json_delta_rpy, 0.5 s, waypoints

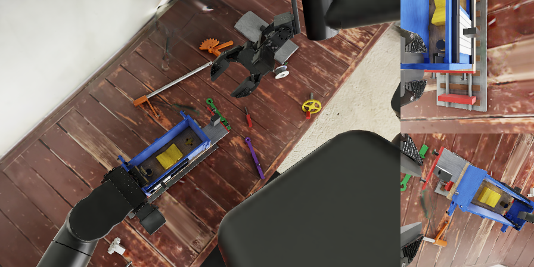R 363 -263 206, 21 64 -74, 90 17 40, 69. L 387 119 153, 26 -5 -96, 16 99 0, 8. Camera 180 48 953, 18 -20 -96, -75 -66 0

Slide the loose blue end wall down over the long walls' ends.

{"right": {"rotation": {"roll": 0.0, "pitch": 0.1, "yaw": 0.0}, "grip": 0.85}, "left": {"position": {"x": 0.0, "y": -0.5, "z": -11.4}, "rotation": {"roll": 0.0, "pitch": 0.0, "yaw": 0.1}, "grip": 0.00}}
